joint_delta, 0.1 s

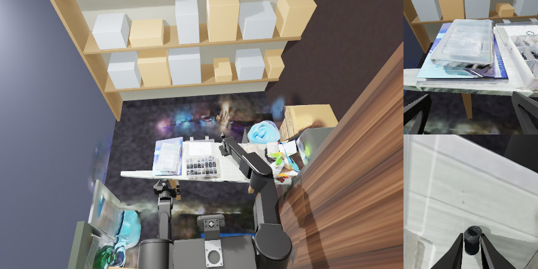R joints -65 10 84 -32 -77 -8 65, 619 -158 15, 10 1 -100, 25 -97 2, 21. L joints -5 -5 0 104 4 0 -32, 440 216 60, 92 -2 -39, -3 -100 -1, 99. Camera -86 23 1335, 55 -2 -83, -8 -100 -3

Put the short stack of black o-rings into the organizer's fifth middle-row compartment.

R493510497474498472512489
